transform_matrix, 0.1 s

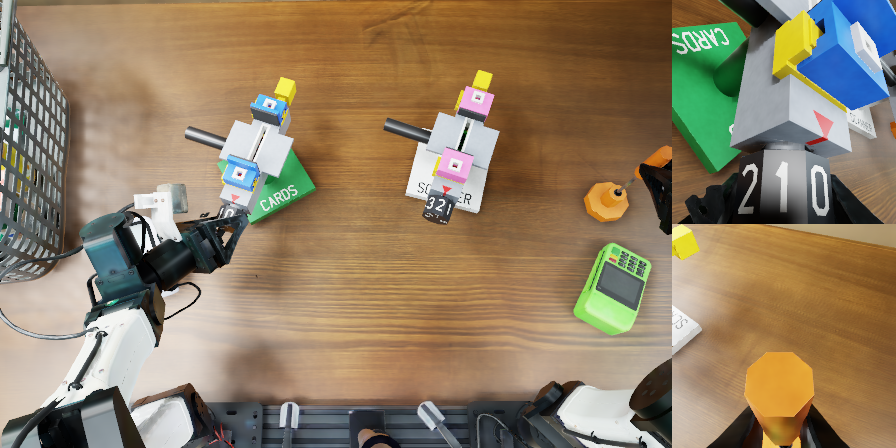R 346 -411 159, 79 32 -53, 36 -93 -2, 20. L 292 199 99, 66 -62 -41, -22 -69 69, 40. Camera 30 32 906, 30 1 -95, 0 -100 -1
right matrix: 0.500 0.362 0.787 0.346 0.179 -0.932 0.316 -0.411 0.847 -0.017 -0.531 0.159; gripper: 0.020
left matrix: 0.716 -0.216 0.664 0.292 0.371 -0.689 -0.623 0.199 0.592 0.692 -0.413 0.099; gripper: 0.040

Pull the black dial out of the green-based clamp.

right gripper: 0.004
left matrix: 0.742 -0.231 0.629 0.295 0.366 -0.646 -0.669 0.199 0.561 0.727 -0.395 0.099; gripper: 0.024
